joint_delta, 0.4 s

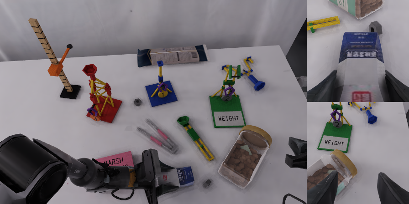R joints -35 45 -29 46 48 -65, 229 -325 200, 78 5 -63, 6 -100 0, 46. L joints -39 116 -33 54 -53 -15, 215 -28 22, 10 -86 -50, -99 -12 0, 45. Camera 3 5 707, 58 1 -82, -4 -100 -4

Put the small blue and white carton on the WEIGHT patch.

R500498499510491495499 L499456502526511461496
